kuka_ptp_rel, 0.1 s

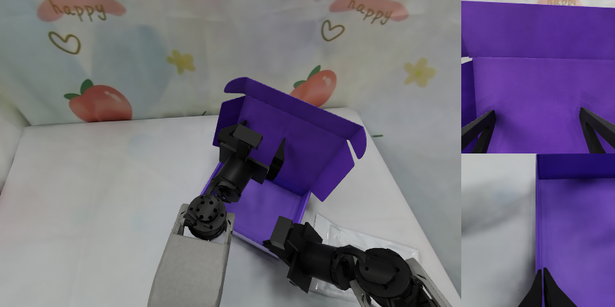R joints 27 -5 18 119 38 -34 51, 332 22 46, 37 60 -71, 85 -53 0, 2. L joints -12 7 -14 -104 3 1 20, 539 21 156, 81 -58 -1, -59 -81 0, 89. Camera 261 129 540, 52 -8 -85, -8 -100 5

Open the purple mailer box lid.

R: GRIP(24.0)
L: PTP_REL {A1 -0.45, A2 0.26, A3 0.19, A4 -0.63, A5 0.15, A6 0.19, A7 0.13}
